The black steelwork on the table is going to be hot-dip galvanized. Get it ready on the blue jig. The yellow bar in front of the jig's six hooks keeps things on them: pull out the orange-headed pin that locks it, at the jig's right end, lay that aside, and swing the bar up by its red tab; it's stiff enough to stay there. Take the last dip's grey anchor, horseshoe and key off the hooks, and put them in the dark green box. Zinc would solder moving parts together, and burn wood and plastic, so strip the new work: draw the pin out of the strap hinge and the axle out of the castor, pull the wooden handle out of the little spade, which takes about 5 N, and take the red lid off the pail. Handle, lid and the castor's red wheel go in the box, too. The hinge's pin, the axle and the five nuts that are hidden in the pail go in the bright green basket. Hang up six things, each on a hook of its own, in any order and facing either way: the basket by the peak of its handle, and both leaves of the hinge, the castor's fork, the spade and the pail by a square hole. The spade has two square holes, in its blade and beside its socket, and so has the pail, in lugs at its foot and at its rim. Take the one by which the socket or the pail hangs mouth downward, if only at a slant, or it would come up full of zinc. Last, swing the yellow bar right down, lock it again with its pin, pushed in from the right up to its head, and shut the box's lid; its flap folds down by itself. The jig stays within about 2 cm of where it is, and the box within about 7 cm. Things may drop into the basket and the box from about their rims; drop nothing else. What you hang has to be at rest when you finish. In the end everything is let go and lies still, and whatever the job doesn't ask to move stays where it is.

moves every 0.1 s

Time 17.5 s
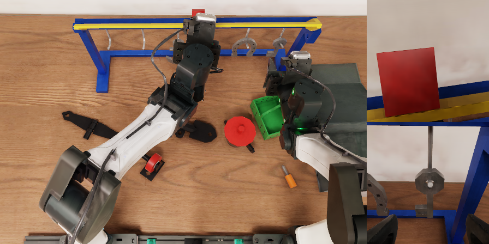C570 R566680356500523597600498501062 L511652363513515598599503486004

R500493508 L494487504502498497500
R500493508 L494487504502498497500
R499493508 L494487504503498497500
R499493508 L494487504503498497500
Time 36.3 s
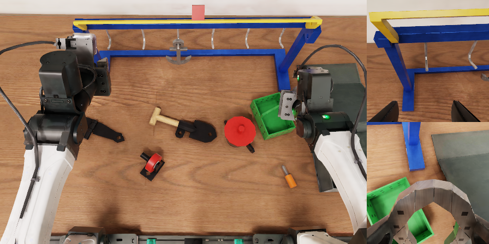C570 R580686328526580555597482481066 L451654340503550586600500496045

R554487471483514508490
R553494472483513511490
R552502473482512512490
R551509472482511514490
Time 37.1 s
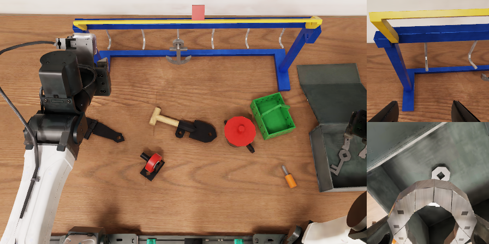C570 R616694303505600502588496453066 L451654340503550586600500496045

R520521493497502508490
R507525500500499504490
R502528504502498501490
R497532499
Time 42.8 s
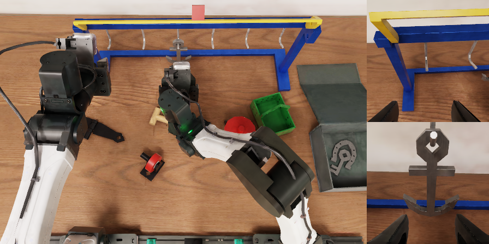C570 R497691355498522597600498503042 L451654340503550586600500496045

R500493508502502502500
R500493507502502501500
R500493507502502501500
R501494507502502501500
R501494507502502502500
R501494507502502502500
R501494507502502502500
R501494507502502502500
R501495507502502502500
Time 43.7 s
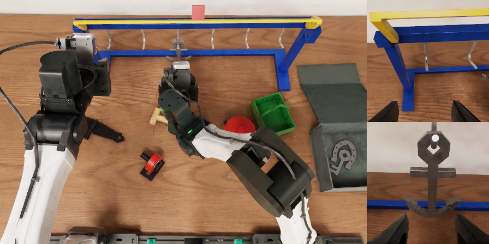C570 R497690355497522598600499503042 L451654340503550586600500496045

R501495507
R501495507
R501495507
R501495507
R501495507
R501495507
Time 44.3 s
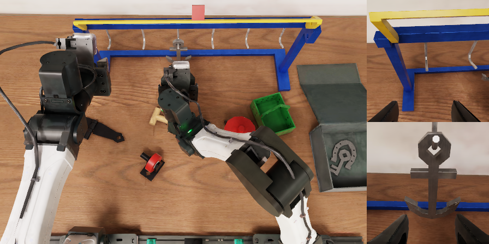C570 R497690356497521598600499503042 L451654340503550586600500496045

R501495506
R502496504
R502498502
R502499501
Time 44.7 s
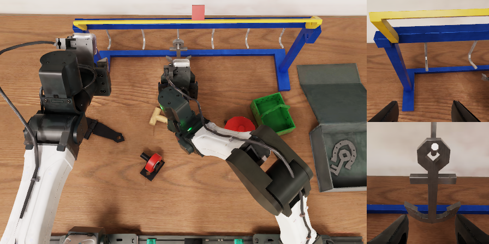C570 R497689357498521598600500503042 L451654340503550586600500496045

R501499501
hold
hold
R501499501
R501499501
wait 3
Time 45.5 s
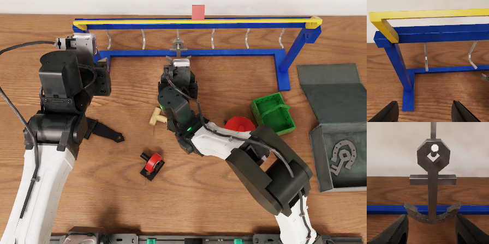C570 R497689357498520598600500502042 L451654340503550586600500496045

hold
hold
hold
R500501504
R500502509
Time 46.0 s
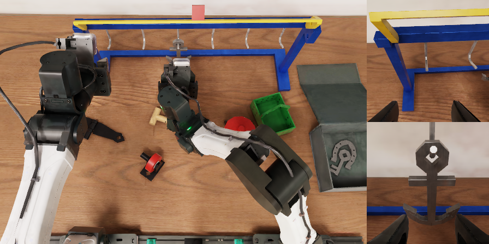C570 R497689357499520598600500501042 L451654340503550586600500496045

R500504519
R500507526
R498508526
R496509523498497498500
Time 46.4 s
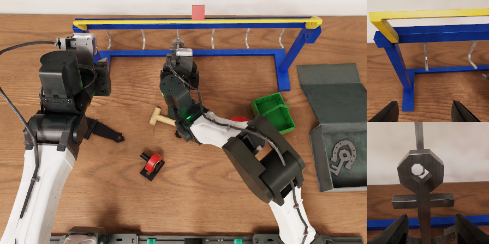C570 R499690367502519598600502498042 L451654340503550586600500496045

R494508516498496498500
R493506512498496498500
R494505506498496498500
R494503502499496498500
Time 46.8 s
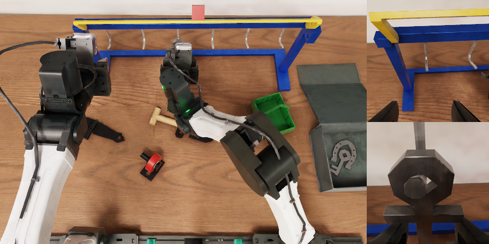C570 R498691371502520598600501498042 L451654340503550586600500496045

R495503500499496498460
R495502500499497499460
R495502499499497499482
R500502500499499499489
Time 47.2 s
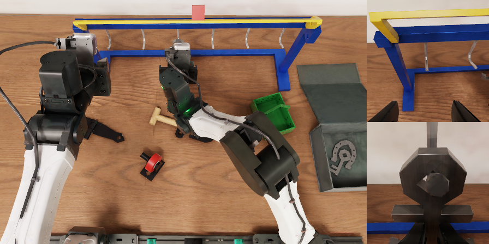C570 R497692371499520598600500501011 L451654340503550586600500496045

R500502500499499499489
R500502500499499499489
R498498494
R497495489
R497490480
R499486472
R502482460
R502480452
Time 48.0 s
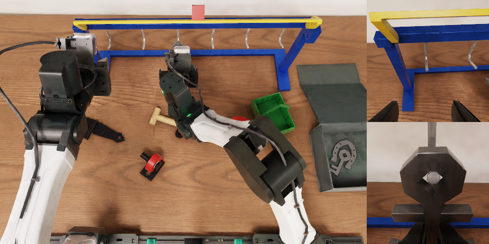C570 R497689365498521598600499502011 L451654340503550586600500496045

R522483452495505497490
R540485457490508494490
R558476463489512496490
R565465467490514499490
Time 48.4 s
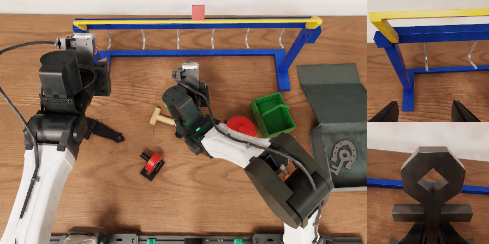C570 R509691350508539592599485498011 L451654340503550586600500496045

R570465469490516501490
R570472469489516502490
R568480467487516504490
R566484467486516505490
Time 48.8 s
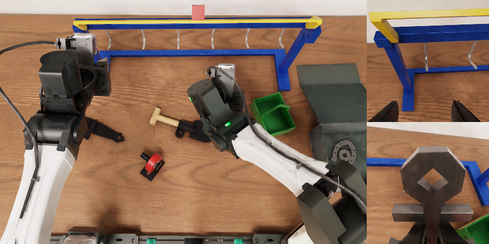C570 R530687341524554581596477486011 L451654340503550586600500496045

R564487467486516508490
R561489467486515510490
R559491467486515512490
R558493468486515513490
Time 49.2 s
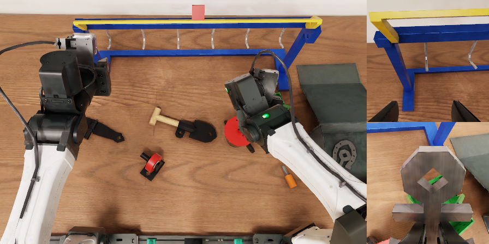C570 R557686328537573557593475472011 L451654340503550586600500496045

R556496468487515514490
R555497469487515515490
R553497469487515517490
R552498470488515518490
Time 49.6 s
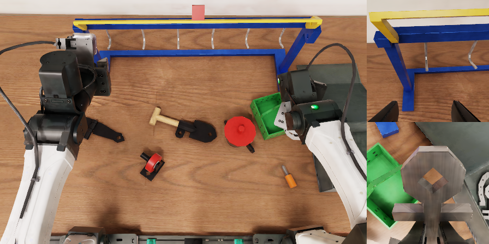C570 R580689315538588530586479454011 L451654340503550586600500496045

R550497473490514519490
R550497474491513520490
R549500475492512521490
R549506476492512522490
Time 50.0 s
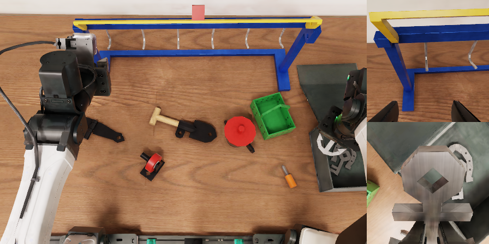C570 R602690304524597510575487436011 L451654340503550586600500496045

R544510477493511522490
R541510480495510521490
R528513488499506517490
R517517495501502512490
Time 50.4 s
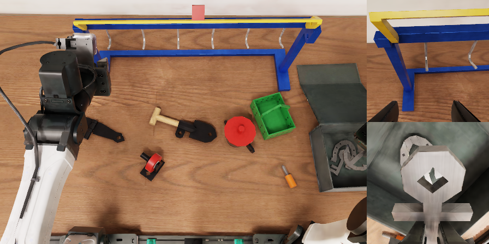C570 R618695296506600497564494424011 L451654340503550586600500496045

R501524501502498508490
R495528506503496505490
R490533502502496504490
R487537495499497505490
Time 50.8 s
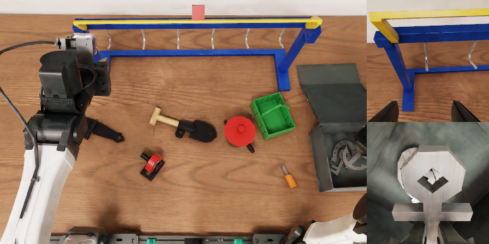C570 R621703298505600501565497424011 L451654340503550586600500496045

R487529494499497505490
R487521495499497505490
R488512497500497504490
R489507497500498504490
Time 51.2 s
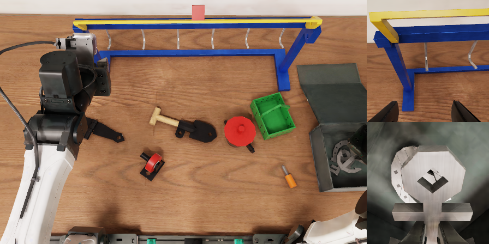C570 R620710297504600500565498424011 L451654340503550586600500496045

R489505497500498504490
R489505497500498503490
R489504497500498503490
R489504496500498503490
R489504496500498503490
R489504497500498503490
R489503497500498503490
R490503497500498503490
R490503497500498503490
R490503497500498503490
R490503497500498503490
R490503497500498503490
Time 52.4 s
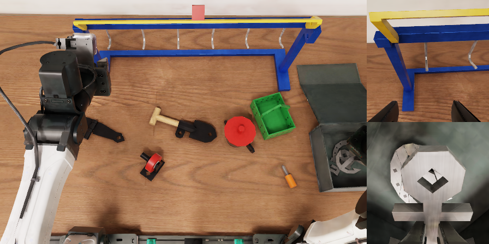C570 R619711297502600500565498424011 L451654340503550586600500496045

R491502498500498503490
R494500500
R496499500
R497499500
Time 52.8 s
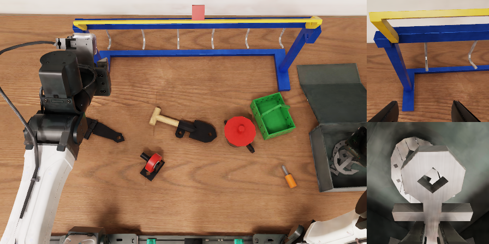C570 R618711296501600500566499424011 L451654340503550586600500496045

R497499500
R498499500
R498499499
R498499499
R497499500
R497499500
R498499499
R498499499500499500525
R498499499500499500525
R497499499500499500518
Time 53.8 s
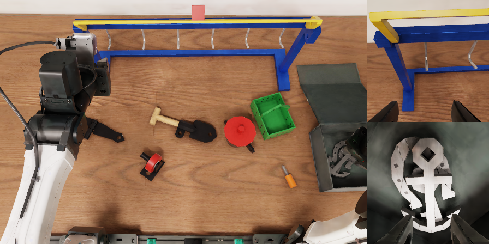C570 R618711296501600500566499425035 L451654340503550586600500496045

R498499499
R498499499
R498499499
R498493499
R498486499
R499469500
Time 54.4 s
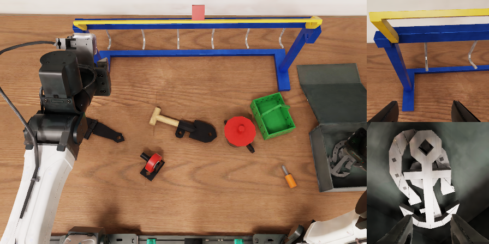C570 R617711295498600497566499425035 L451654340503550586600500496045

R503452503503500498500
R492449514506495496515
R476455519507489496515
R453468520504482498507
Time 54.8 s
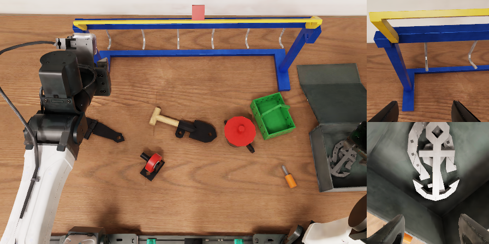C570 R613699296499600497569499428049 L451654340503550586600500496045

R441476522504479498500
R436479522504478498500
R433482518503479499500
R433484515502480500500
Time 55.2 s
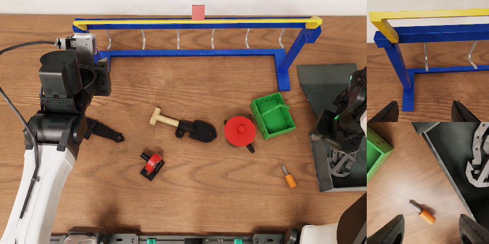C570 R589693303500600499589499454049 L451654340503550586600500496045

R433484516502481500500
R434482518503481500500
R433480521504481500500
R433482521503481500500
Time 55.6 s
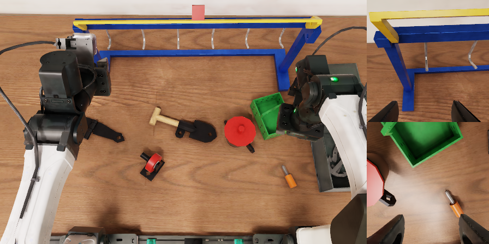C570 R565689308500600500598500480049 L451654340503550586600500496045

R433486520501481500500
R437489518501483500500
R441490517501484500500
R461503512501490500500
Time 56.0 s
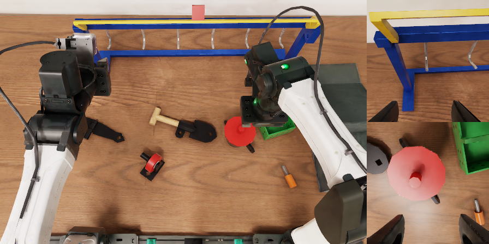C570 R546686313500600500600500502049 L451654340503550586600500496045

R479516509501496500500
R493520505
R498521499
R499515497497501498500
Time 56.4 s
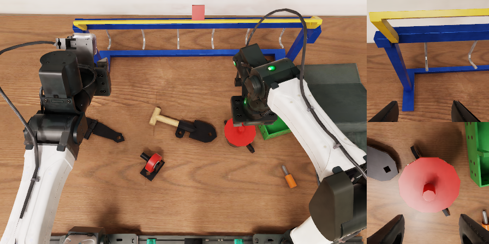C570 R541690315499600502600501506049 L451654340503550586600500496045

R499510497
R499506498
R498506498
R498506498
R498506498
R499506498
R499506498
R499505498
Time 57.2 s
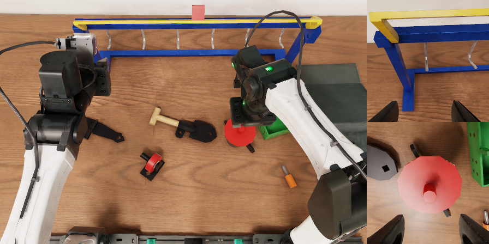C570 R541691315499600501600501506049 L451654340503550586600500496045

R499504499
R499503499
R499503499
R499504499
R499503499
R499503499
R499504499
R499504499
R499504499
R499503499
R499503499
R500503499
R500502500
R500502499
R500502500
R500502500
R500502500
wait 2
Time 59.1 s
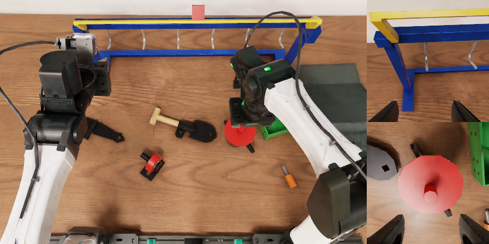C570 R541692315500600500600500506049 L451654340503550586600500496045

hold
hold
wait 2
R500505500
R500509500
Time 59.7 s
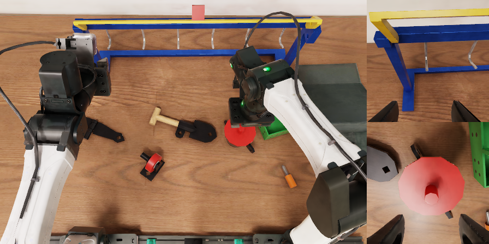C570 R541693315500600501600500505049 L451654340503550586600500496045

R501519499
R501526499
R501528498
R502526497
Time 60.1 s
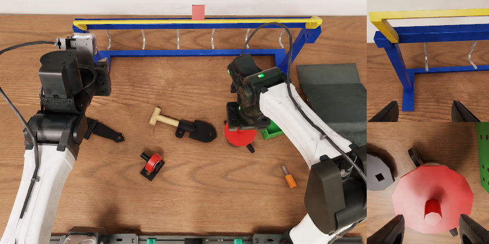C570 R540701316499600501600501505049 L451654340503550586600500496045

R502518498
R502513498
R501507499
R501503499
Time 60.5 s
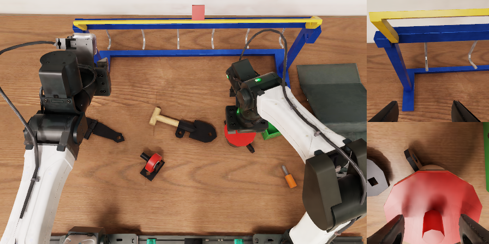C570 R540705315500600500600500505049 L451654340503550586600500496045

R501501499500500500460
R501501499500500500460
R501500499500500500471
R501500499500500500483
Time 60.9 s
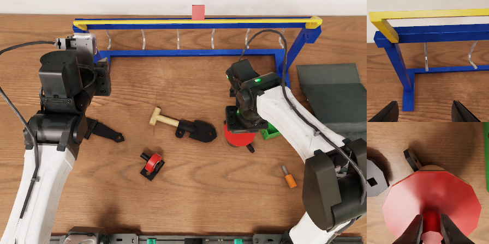C570 R541706315500600500600500505017 L451654340503550586600500496045

R501500499500500500484
R501500499500500500484
R501494499
R501487499
R502474500
R502460502
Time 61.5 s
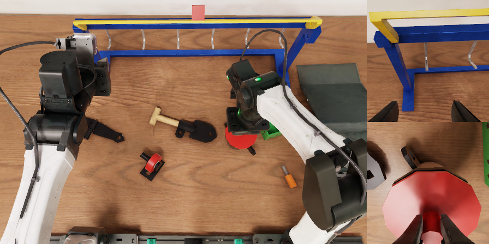C570 R541705313501600497600499505017 L451654340503550586600500496045

R507456503505503501490
R513457502507506502490
R532465490507514502490
R550474484507522501490
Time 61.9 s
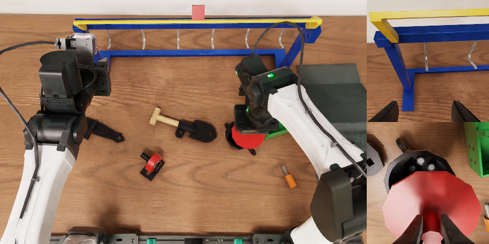C570 R547695310501600497600499498017 L451654340503550586600500496045

R564483476505527501490
R568489473503528500490
R569491475502529500490
R569491477503529500490
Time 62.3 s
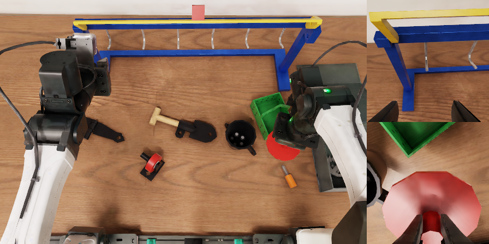C570 R570694302500600498594499465017 L451654340503550586600500496045

R570491481503529500490
R570491483502528500490
R570491487502527500490
R570491491502526500490
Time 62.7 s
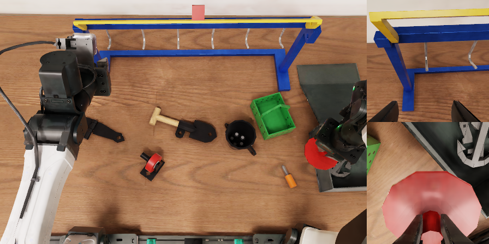C570 R591693296500600499577499437017 L451654340503550586600500496045

R571491499502526500490
R573489506503527499490
R568488510503525499490
R563488512503525499490
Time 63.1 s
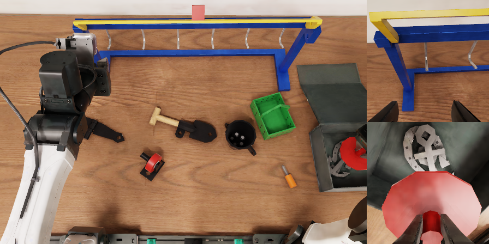C570 R617693296500600498551499414017 L451654340503550586600500496045

R548496512503519499490
R535504510503515499490
R519515507502509499490
R512521507503505498490
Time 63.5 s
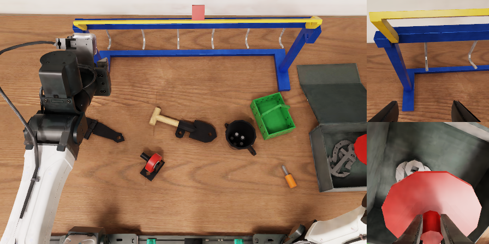C570 R627697299500600499539499408017 L451654340503550586600500496045

R506525503502503499490
R500531497
R499525496
R499517497
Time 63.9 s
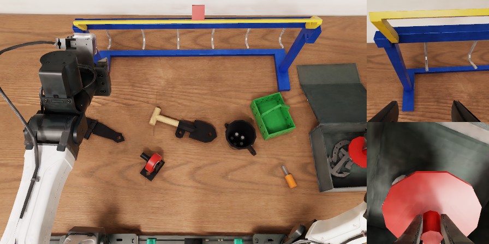C570 R627707300501600500538499407017 L451654340503550586600500496045

R501507498
R501502499
hold
hold
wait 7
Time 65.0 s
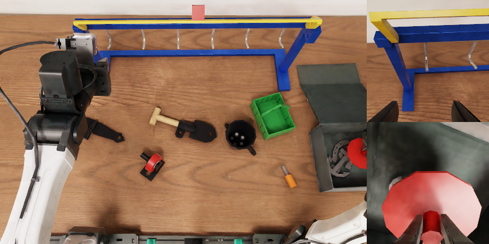C570 R627708299500600499537499407017 L451654340503550586600500496045

hold
hold
hold
R501499500500500500525 L507504498501504500540
R501499500501500500525 L514508496501508500540
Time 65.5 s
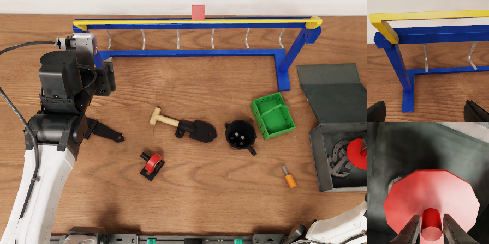C570 R628708299500600499537499407031 L451654340504549587600499496076

R500499501500500500519 L529520489501517499528
R500499501 L543529483501525498511
R500495501 L558538477502533497505
R500490500 L566542474503538496500
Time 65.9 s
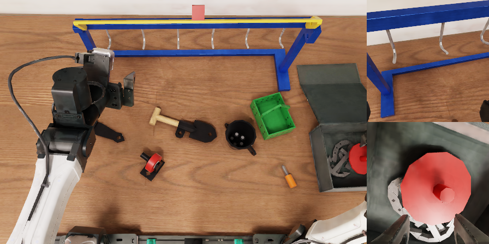C570 R628708299501600500537499407040 L460661337520547586598498479095

R501477500 L571546471503541496500
R503464502 L572546468503543495500
R507458507504500497500 L572549467502543495500
R508457509505500495500 L571554465501543496500
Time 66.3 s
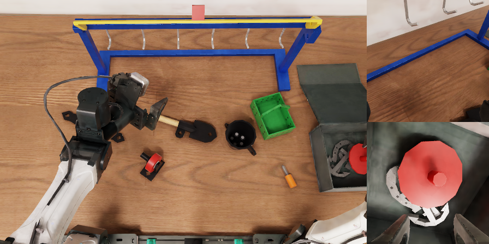C570 R627702297497600496536497407040 L483676330559537572579496438095

R506464508505499496500 L570554463502543496500
R505470507505499496500 L569553462503543495500
R504477506504499497500 L567552460503543494500
R504481505504499497500 L565553458502542494500
